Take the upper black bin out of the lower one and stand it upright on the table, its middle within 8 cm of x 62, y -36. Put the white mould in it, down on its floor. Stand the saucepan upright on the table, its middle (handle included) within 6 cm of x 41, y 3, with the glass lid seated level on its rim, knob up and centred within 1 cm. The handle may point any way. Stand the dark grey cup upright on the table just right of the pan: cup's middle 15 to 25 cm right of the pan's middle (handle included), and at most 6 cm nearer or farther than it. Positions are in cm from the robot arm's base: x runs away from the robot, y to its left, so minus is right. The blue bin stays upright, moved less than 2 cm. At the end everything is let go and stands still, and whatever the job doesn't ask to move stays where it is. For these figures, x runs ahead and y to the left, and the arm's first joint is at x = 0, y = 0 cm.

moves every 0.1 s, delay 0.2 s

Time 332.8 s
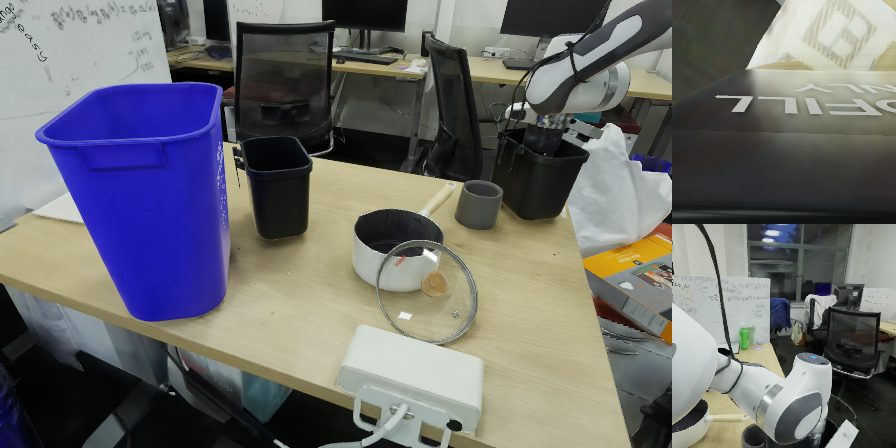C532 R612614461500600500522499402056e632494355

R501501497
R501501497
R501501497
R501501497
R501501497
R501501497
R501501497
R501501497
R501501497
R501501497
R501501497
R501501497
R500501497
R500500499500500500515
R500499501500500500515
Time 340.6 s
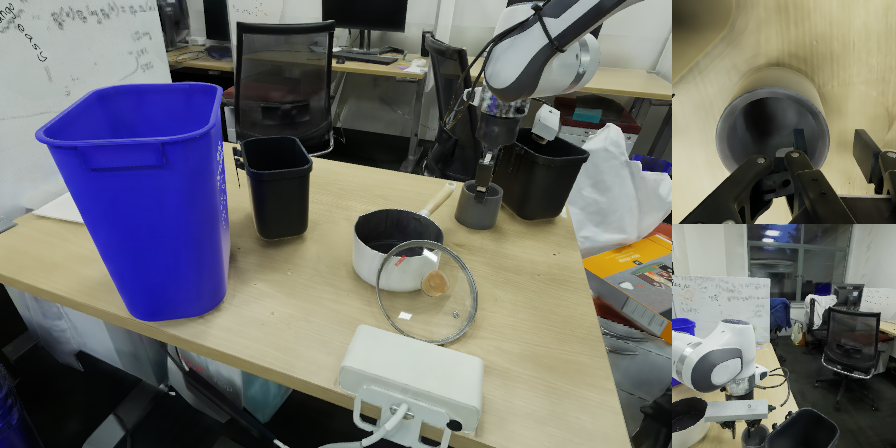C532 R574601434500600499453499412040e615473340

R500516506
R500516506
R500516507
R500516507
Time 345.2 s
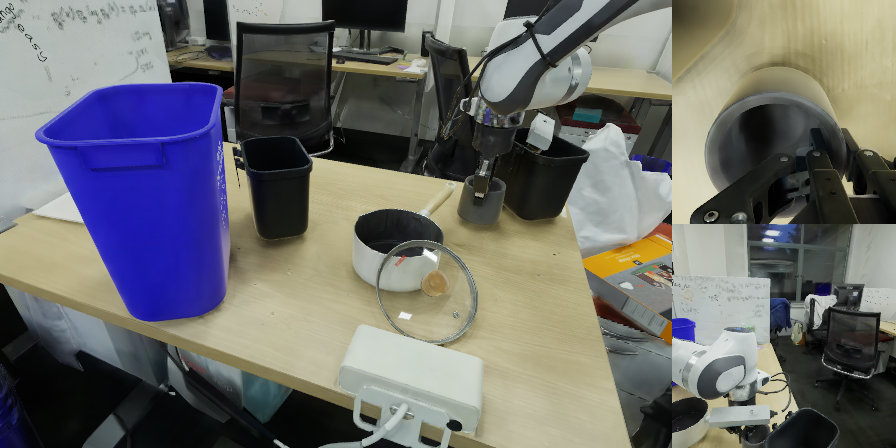C532 R575605435501600499451500413016e615476341

R510493461500518501490
R509497461502519502490
R509498461503521502490
R507498469503517502490
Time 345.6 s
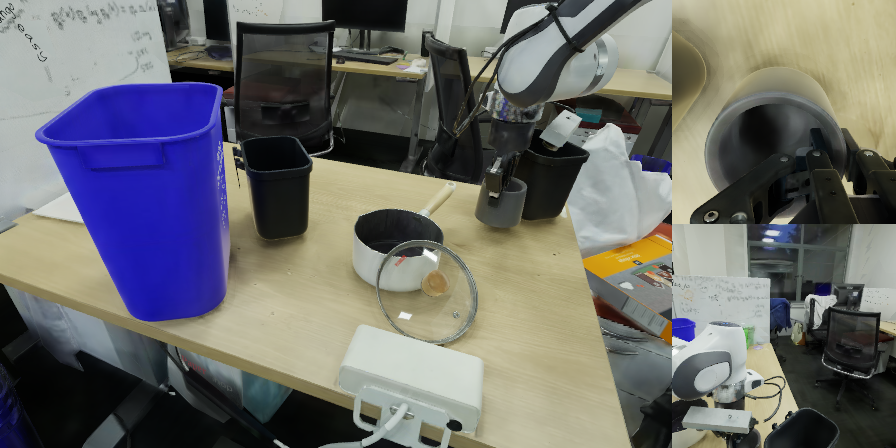C532 R579601424503600497436499423016e616468335

R508497466503518502490
R509495463503520503490
R506495471503517503490
R507494467503518502490
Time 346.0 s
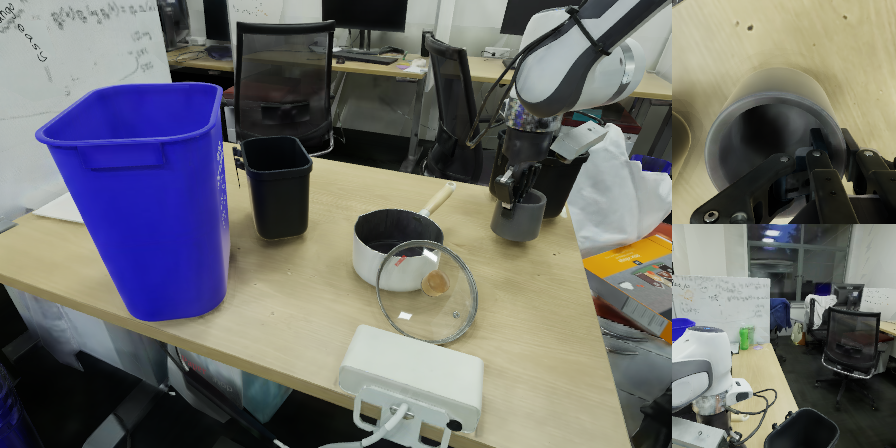C532 R583602414503600496423500437016e616462329

R508494465503520502490
R505494472503517502490
R505496472504517502490
R505497476504517502490
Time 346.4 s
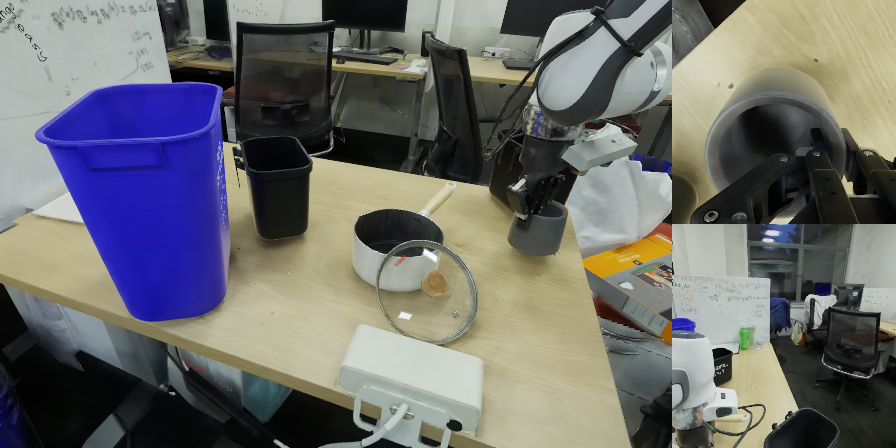C532 R587602404502600496412500452016e618458323

R503498480504515503490
R501504487503510503490
R499507495503506503490
R497510500503503502490
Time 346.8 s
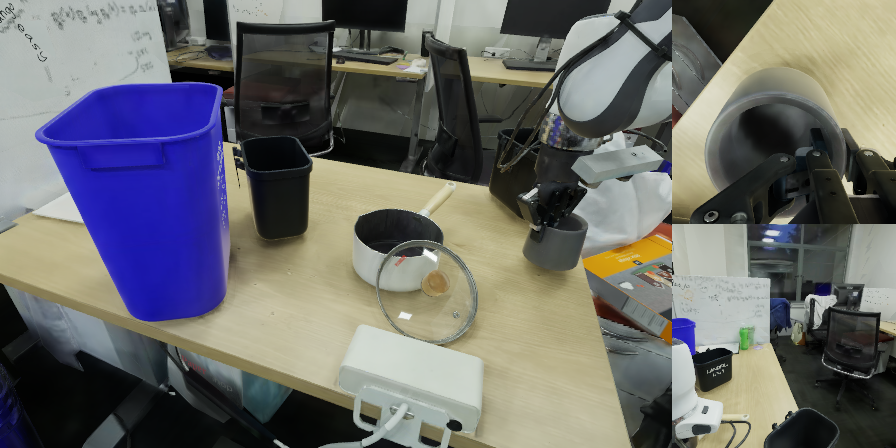C532 R590602395502600496406501467016e618455318

R496510503503502502490
R495511505503501502490
R494509507503501502490
R494510508503501502490
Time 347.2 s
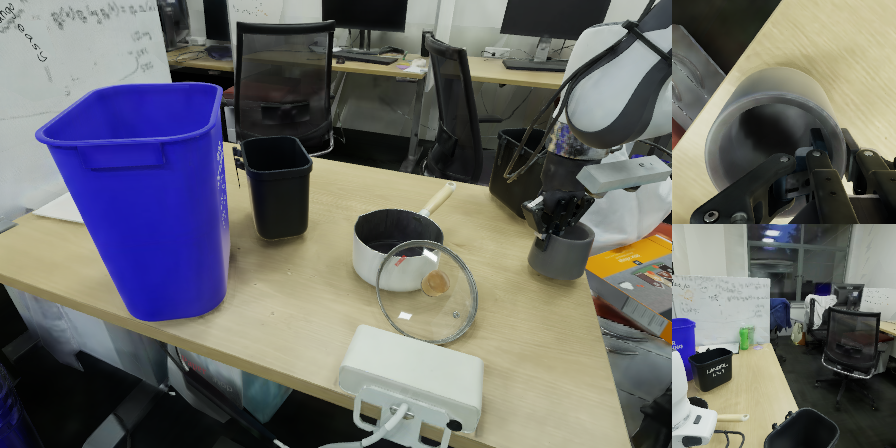C532 R591604392502600497405500470016e618455318

R494511509503500502490
R494512509503500502490
R494511509
R494508509
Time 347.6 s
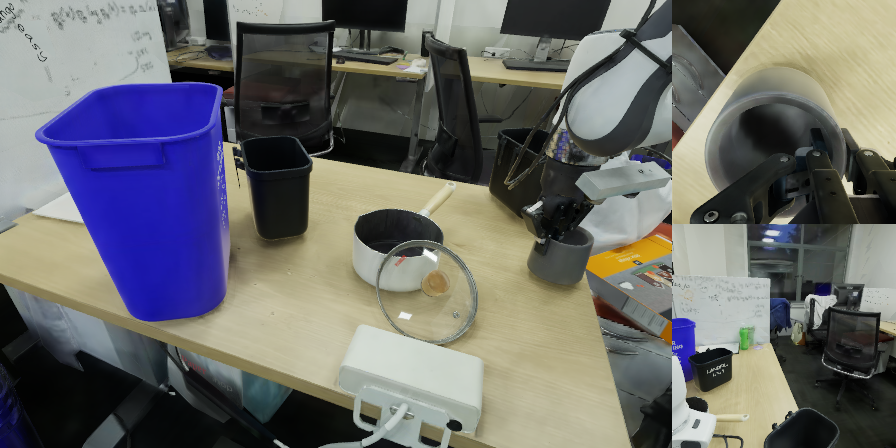C532 R591607392501600497405500470016e618455319

R494505509
R494503510
R493502510
R494502510
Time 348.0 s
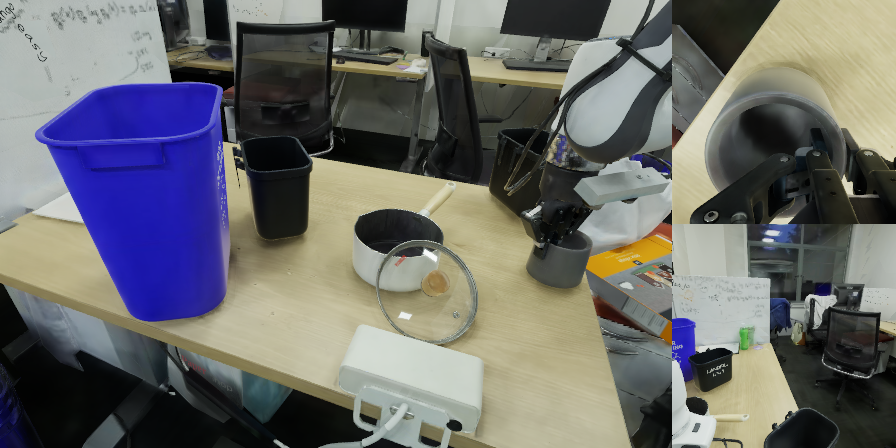C532 R591608392501600497405500470016e617456320

R494503508
R496503506
R498502505
R499501504
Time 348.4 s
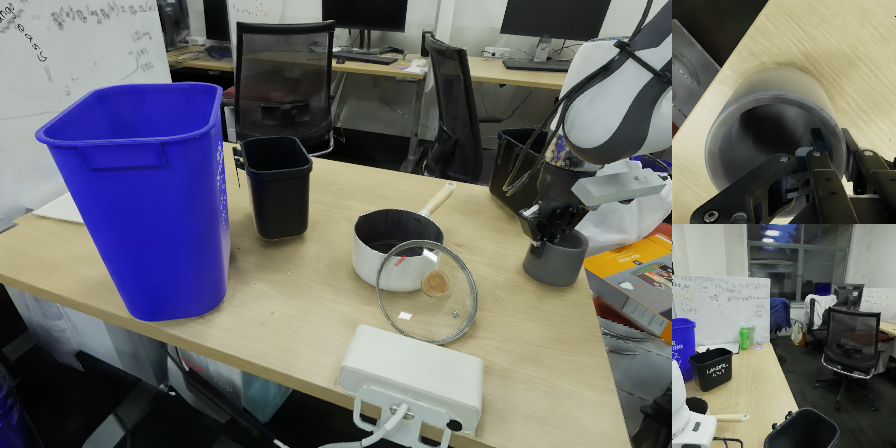C532 R590608393500600499404500471016e617456320

R500500503
hold
hold
hold
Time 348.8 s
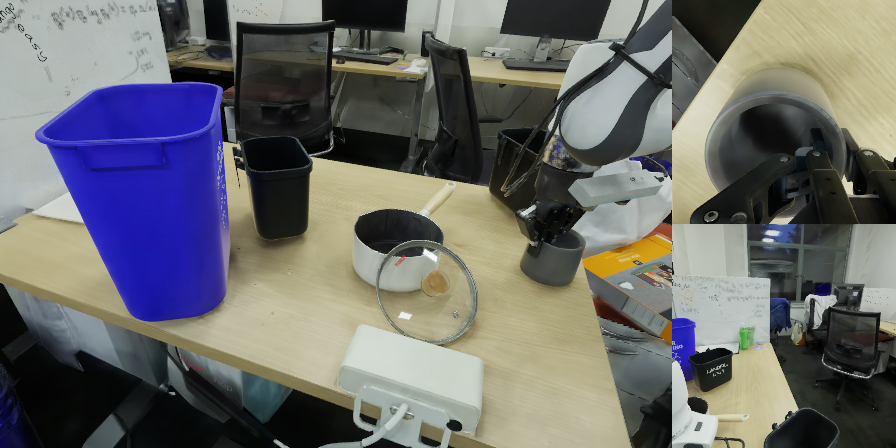C532 R590609394500600500404500470016e617457321

hold
hold
R500499499499500500525
R500499499499500500525
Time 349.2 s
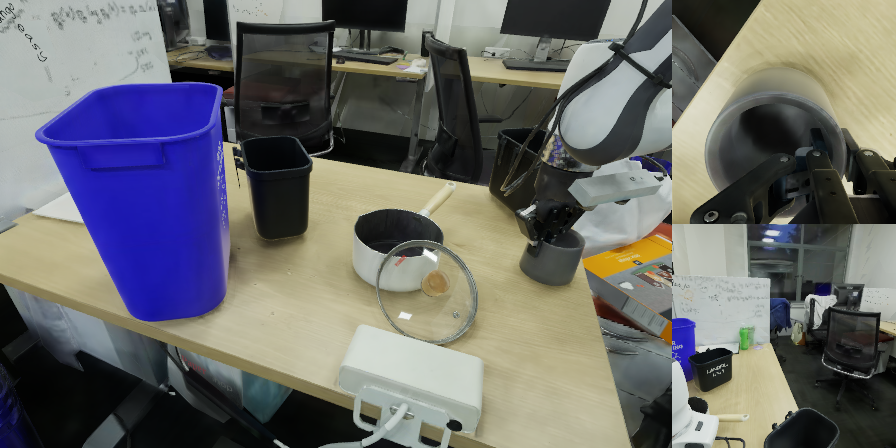C532 R590609394500600500405500470016e617457321

R500499499499500500525
R501499498499500500515
R501490497499500499506
R501480497
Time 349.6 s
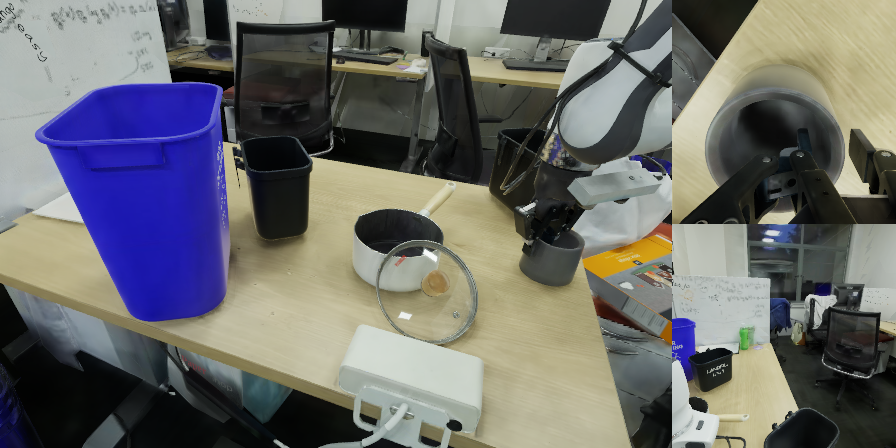C532 R589609395499600500405499470038e617457321

R497460495
R494442493
R483447484502501500500
R473458476504502501500
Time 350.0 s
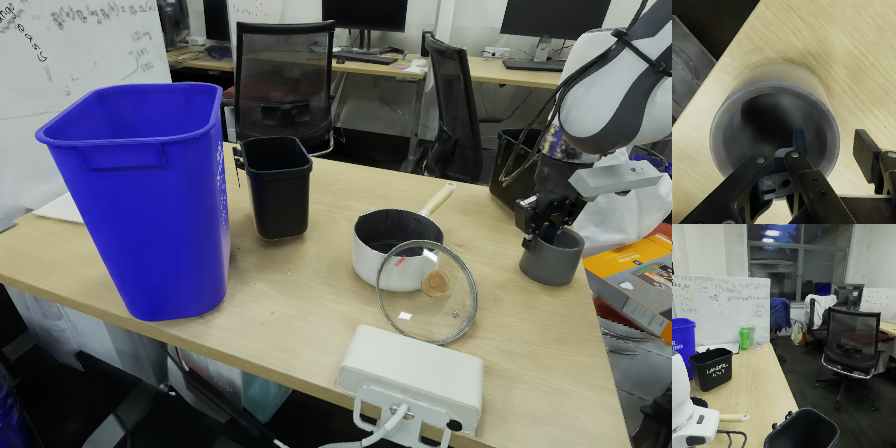C532 R589604395500600499405499470040e618455318

R466473467505502501500
R476488469503502500500
R476494470504502500520
R475495473505503500520
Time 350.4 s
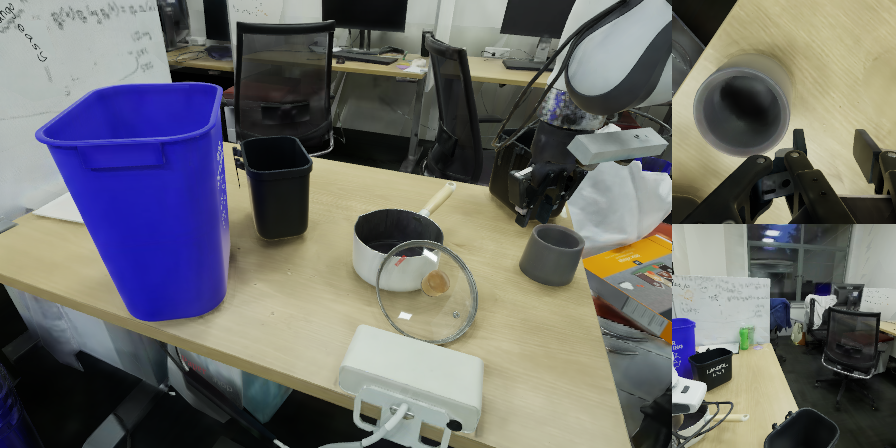C532 R580591391498600502405498469040e619450308

R470494472507503500517
R476494477506502500507
R474493475507502501500
R473492475507502501500
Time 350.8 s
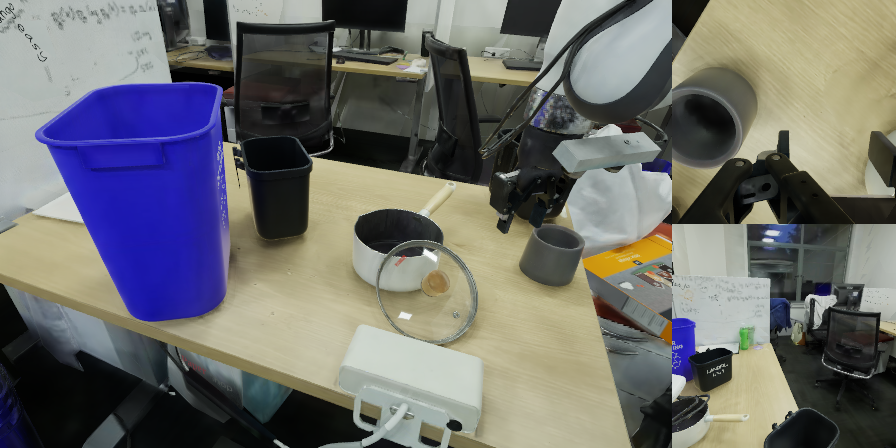C532 R571590384498600504405499470061e619449304

R469492473508502502500
R476493477506502502500
R475493476506502502500
R473492476507502502500
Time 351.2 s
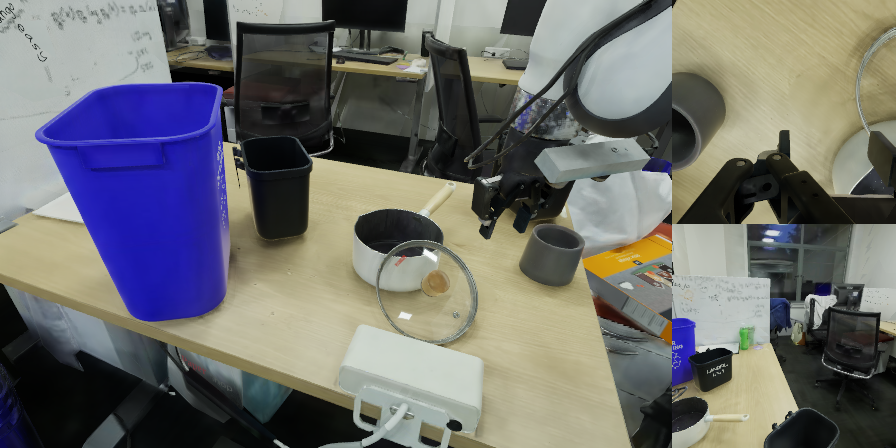C532 R561589378497600509404500471060e618448301

R468492473508502502500
R475493477506502501500
R474494476506502502500
R476493479506502502500
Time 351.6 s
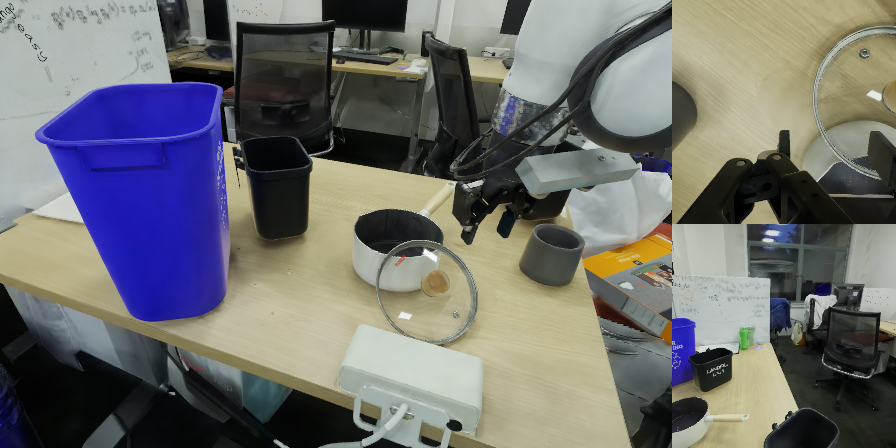C532 R552587371496599514404500471060e617447298

R476494480506502502500
R477494481505502502500
R482495485504502502500
R485495488504502502500
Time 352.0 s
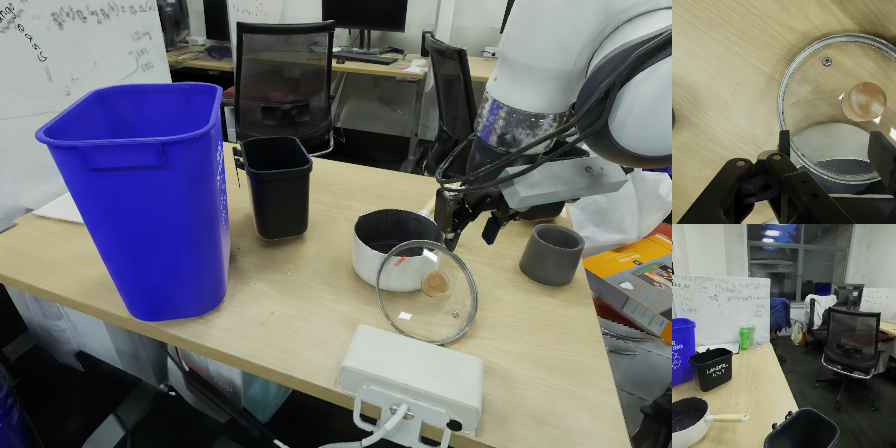C532 R544585366495598518404501472060e616447296

R487495491504501502500
R487495493504501502500
R488495493504501502500
R488496493503501502500
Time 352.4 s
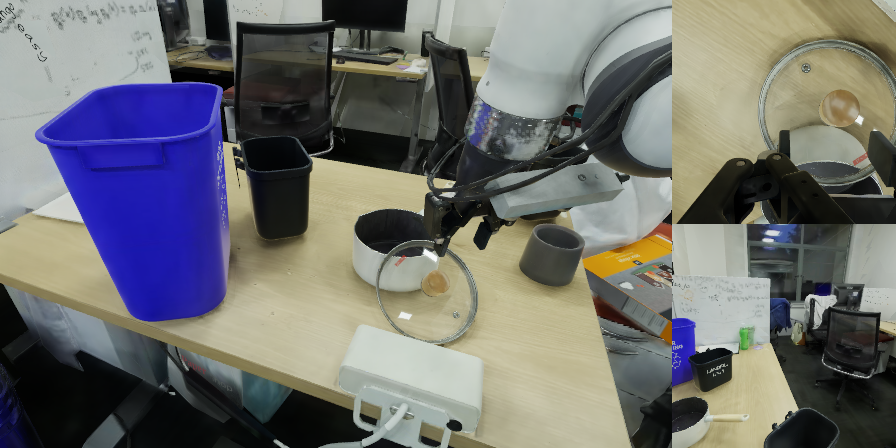C532 R540585362495598520404501473060e615447295

R489496493503501502500
R489496493503501502500
R491497494503501501500
R493498496
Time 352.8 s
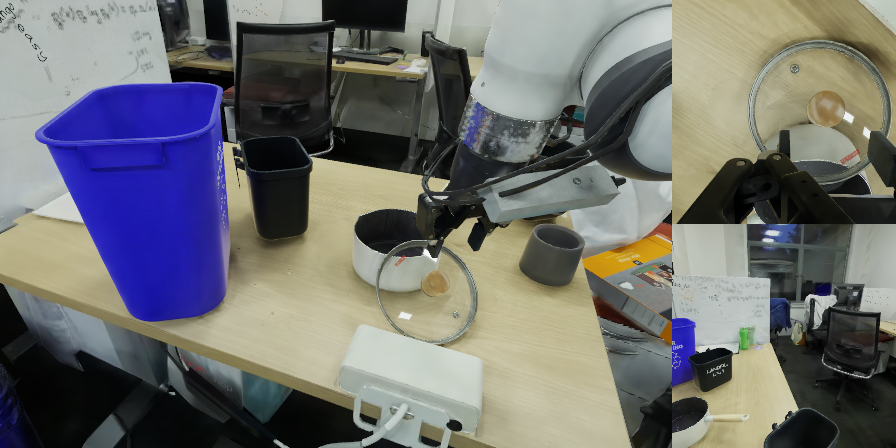C532 R537584360494598521404500473060e615447294

R495498497
R497499498
R497499498
R498499498
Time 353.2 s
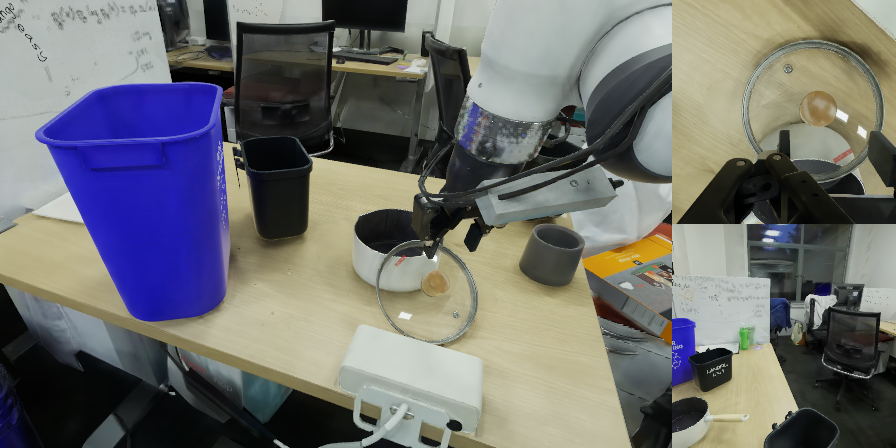C532 R536584359494597522404500474060e615447294

R498499498
R498499499
hold
hold
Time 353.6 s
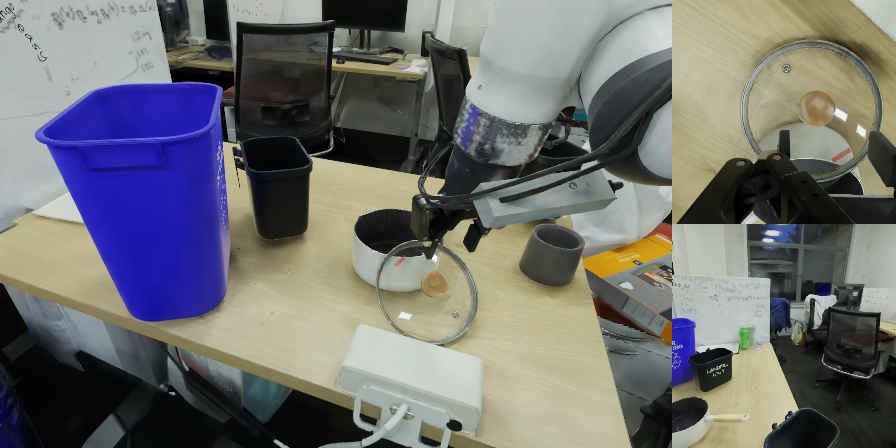C532 R536583359494597523403500474060e614447294

hold
hold
R501507502
R501514504500501501500
R502528507
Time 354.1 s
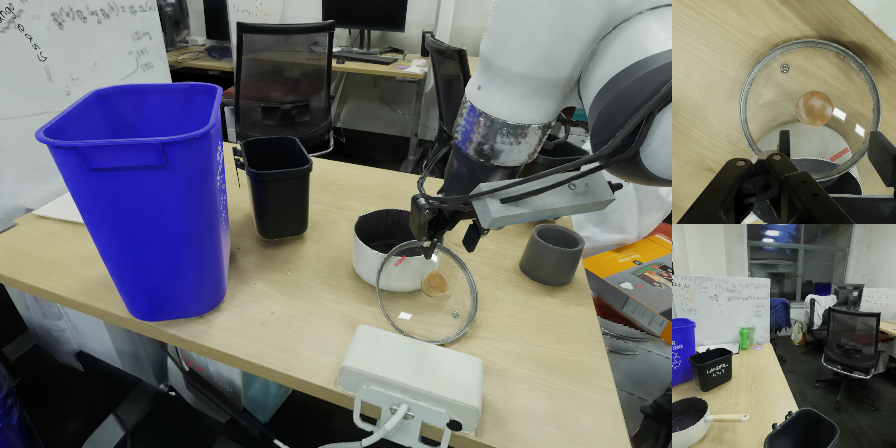C532 R535583359494597524403500474060e614447294

R503538509499503500500
R503539509498503500500
R501537509
R497531509
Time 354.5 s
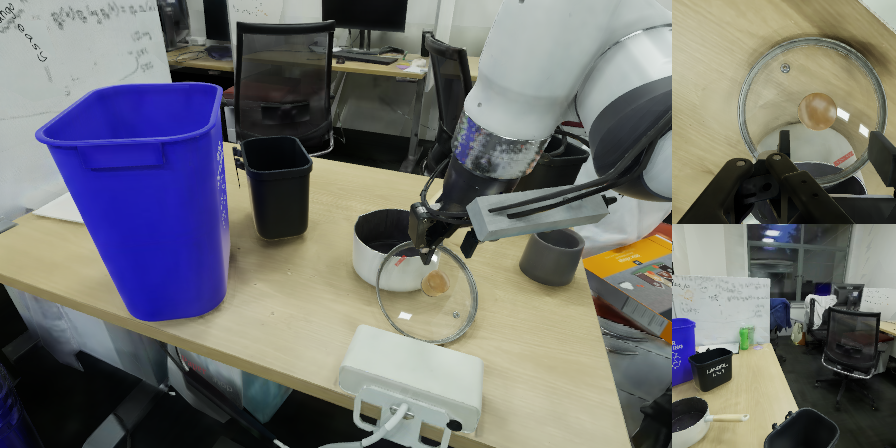C532 R536588360494597525403500475060e612448297

R496527509
R496522508
R496520507
R497518506
